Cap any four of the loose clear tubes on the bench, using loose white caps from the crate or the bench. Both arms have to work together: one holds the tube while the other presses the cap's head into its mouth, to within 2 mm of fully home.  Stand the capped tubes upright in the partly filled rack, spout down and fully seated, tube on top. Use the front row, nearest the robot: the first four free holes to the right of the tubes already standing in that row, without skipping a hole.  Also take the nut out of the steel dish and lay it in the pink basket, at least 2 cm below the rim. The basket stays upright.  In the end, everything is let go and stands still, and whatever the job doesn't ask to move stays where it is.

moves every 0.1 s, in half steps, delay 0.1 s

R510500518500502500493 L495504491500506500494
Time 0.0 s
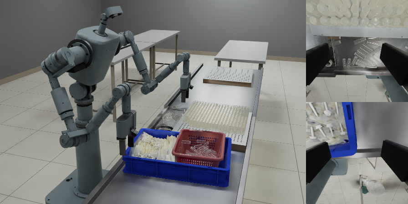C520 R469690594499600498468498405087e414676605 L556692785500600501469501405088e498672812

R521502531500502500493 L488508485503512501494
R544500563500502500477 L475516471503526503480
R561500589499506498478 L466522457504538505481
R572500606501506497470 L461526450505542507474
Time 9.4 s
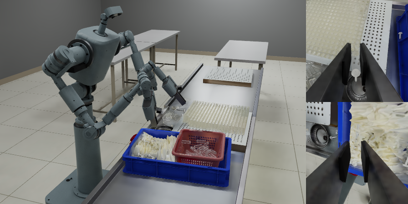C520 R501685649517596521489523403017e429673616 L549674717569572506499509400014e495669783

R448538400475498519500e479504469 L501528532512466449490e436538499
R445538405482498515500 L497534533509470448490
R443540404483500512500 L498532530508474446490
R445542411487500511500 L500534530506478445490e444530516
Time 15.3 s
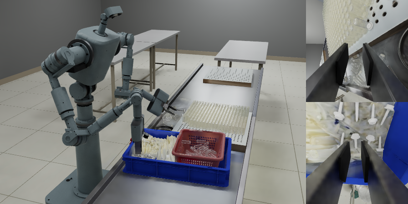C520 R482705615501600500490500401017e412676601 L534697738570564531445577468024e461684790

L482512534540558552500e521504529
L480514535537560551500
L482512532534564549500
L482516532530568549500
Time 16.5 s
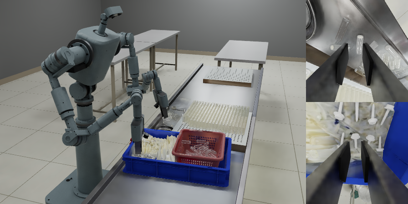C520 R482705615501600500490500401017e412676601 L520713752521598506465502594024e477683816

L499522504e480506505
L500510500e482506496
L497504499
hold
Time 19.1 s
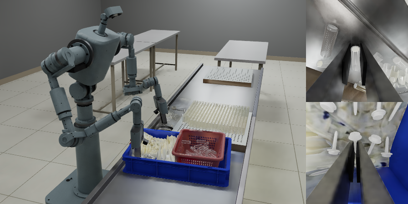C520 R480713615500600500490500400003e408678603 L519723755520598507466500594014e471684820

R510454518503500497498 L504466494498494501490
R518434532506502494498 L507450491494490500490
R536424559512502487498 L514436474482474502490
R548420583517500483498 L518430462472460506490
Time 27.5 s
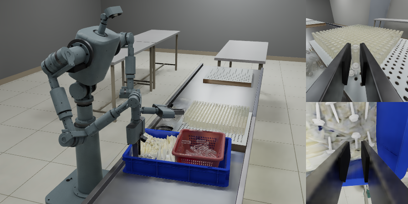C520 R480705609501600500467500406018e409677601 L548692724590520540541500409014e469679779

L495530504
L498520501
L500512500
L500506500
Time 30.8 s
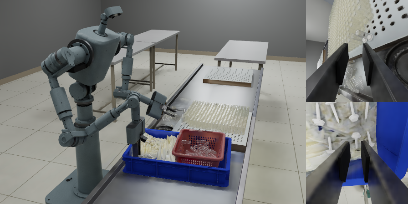C520 R480705609501600500467500406018e409677601 L533696728577557528456580459024e460683785

L486510526551556543500
L485508524546560541500e509508533
L486508526546562539500e506508534
L482510528544564540500
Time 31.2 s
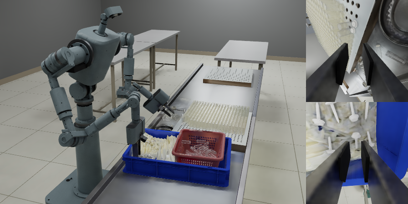C520 R480705609501600500467500406018e409677601 L529698733567571520426565517024e465684793

L484508527541568537500
L486508526537570533500
L485512524536574530500e517502543
L484516521533576528500e506504542
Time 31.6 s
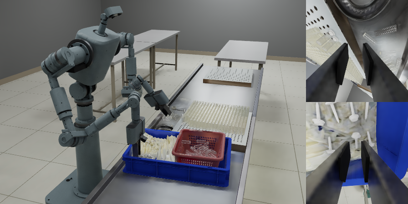C520 R480705609501600500467500406018e409677601 L526700738555583510439532572024e473684802

L475526519529576528500
L478526521526578527500
L481528519523576522500e519496561
L483530517519574517500e507498557
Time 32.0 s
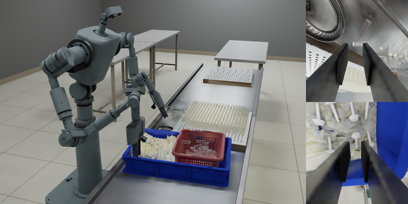C520 R480705609501600500467500406018e409677601 L520706741541591500488506599024e477683813

L484538514511552513500
L493540511506530506500
L496532508503514503500e465510515
L499524504e448516497
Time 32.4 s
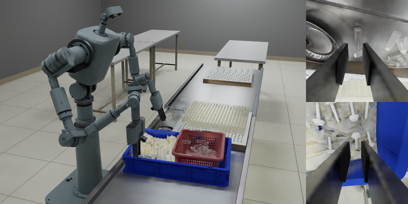C520 R480705609501600500467500406018e409677601 L518714743534594495516499599024e477683821

L496514499
hold
hold
hold
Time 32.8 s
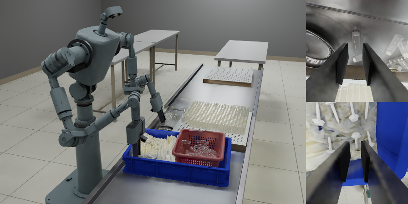C520 R480705609501600500467500406018e409677601 L518716743534594495515500599024e472684821

R500504500 L500504500500500500505
R499510498503500501500 L500508500499498498505
R499518498503498501500 L501516502e460510495
R499524498 L499526503498496501500e449512495
R497526499 L494528502
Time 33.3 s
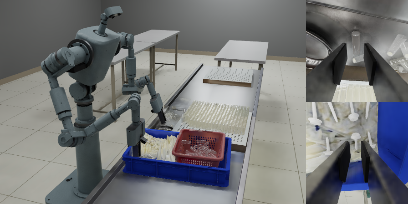C520 R480709609501600501468501405018e407677601 L518719743534594494514501599029e468685821

R498524501 L497526503
R498518501 L501518502
R498512501 L501512502e469506490
R498506501500498500482 L500504500500500500471e470506487
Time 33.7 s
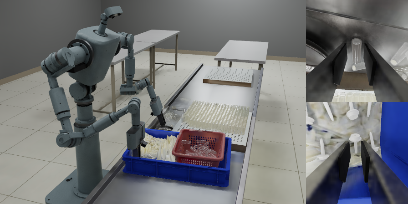C520 R480712609501600501468501405018e405678601 L518723744535594495514501599029e464686821

R500502500500498500482 L496502499500498500471
L498500501500500500487
L500500500500500500487
L500500500500500500487
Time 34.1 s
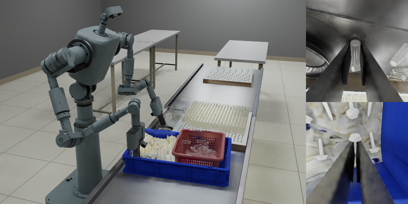C520 R480713609501600501468501405003e405678601 L518723743534594495513501599014e461687820

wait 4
R500488500 L500492500
R500478500 L500484500
R509458514503500497498 L502466495496494501490
R516440528504498494498 L504452492492490503490e485504459
R532428554509496488498 L510442481481474507490e477502436
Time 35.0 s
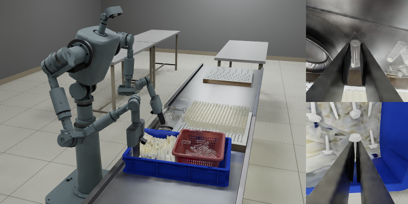C520 R480705612502600502470502405003e410677602 L518717743534594494510503599014e460687815

R544424576514496485498 L515438471471458513490
R552434592517494481498 L520434465466448518490
R554444600518492479498 L525432462464442523490
R553462608517492477498e524510579 L523430458464442525490e499478390
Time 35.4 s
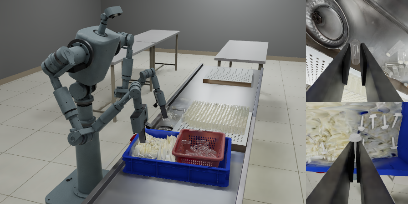C520 R490691630514598514475517405003e418677611 L522704737525595483471524593014e457685797

R553478613519494476498e507516585 L524430460467442527490e502468385
R550486618519492476498 L525434457468442528490
R550488618519492476498 L524438453468440530490
R550490618519492476498 L524446449472442533490e565474467
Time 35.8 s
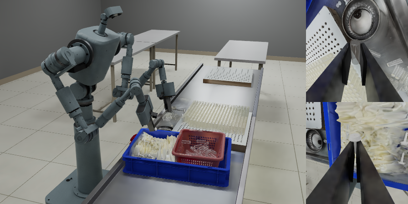C520 R503687654532591528485534407003e419679626 L526690728515594469428532562014e460679777

R550490618517492477498 L529450449473444533490e573480489
R550490618517492477498 L532454453477444536490
R548488619517494477498 L529456451477446538490
R548490617517494477498 L527454446478448540490e558476490
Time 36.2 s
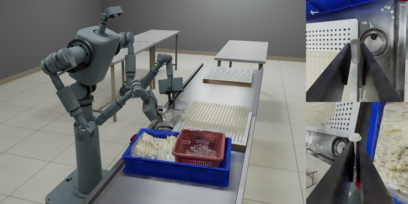C520 R514684678546579541497548412003e415681639 L532680718505590456403515520014e472674772

R548490619517492475498 L528456448479448543490e558476496
R548490610515494478498 L531458451482448545490
R546488605514494478498 L529456449484450546490
R540482571511496483498 L525456451485454548490e547474494
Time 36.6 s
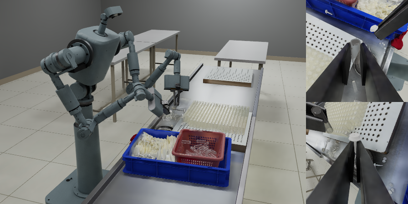C520 R526681702557564551511556418003e412681648 L537671706495582444404480481014e481668769

R532478537507498491498e521496488 L526458453486456545490e544476499
R525480510e530496470 L521472469492470532490
R516486492 L512482481495482521490
R507492495 L507490489498490511490e516498509
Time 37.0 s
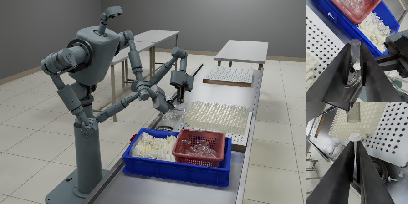C520 R531677706559560554514558420003e415681648 L541665699489576436420455461014e487664767

L503496497e514502516
hold
hold
hold
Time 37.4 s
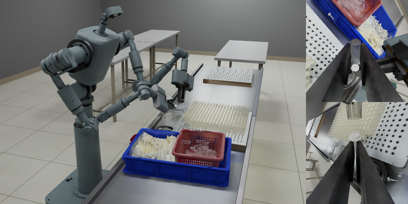C520 R531677706559560554514558420003e416680647 L542665699488575435421454460014e489664768

hold
R503498497
R505494496
R508488493
R511484490e524494472
R513484489e527494467
R513486489
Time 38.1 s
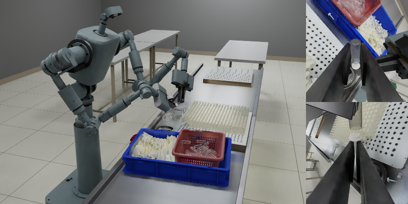C520 R533674704559560554514559420003e419679645 L542665699488575435421454460014e489664768

R512486492
R512486492
R509490495
R508494497
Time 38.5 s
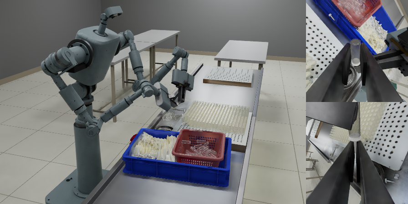C520 R535672703558560554514558420003e422678642 L542664699489575435421454460014e489664768

Re506498487
Re504500488
hold
hold
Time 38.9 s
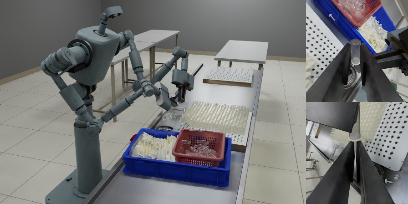C520 R535672703558560555514558420003e423678641 L543664699489575435421454460014e489664768

hold
R500500500500500500514
R498500501500500500505
R490498497500500500505 Le522510537
R483496493500500500507 Le529514551
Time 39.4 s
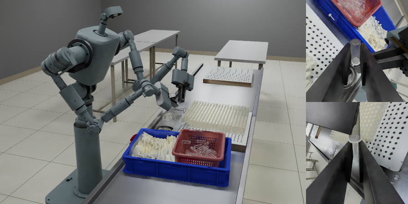C520 R535671703559560554515558420012e422678641 L542664698488575435421453461014e490664769

R467490480499500503505 L503508508508494497490
R454484467 L498510507514486497490
R454496442491502510500 L498516511526472495490e523506536
R455514420485502518500 L501522515534460494490e534504541
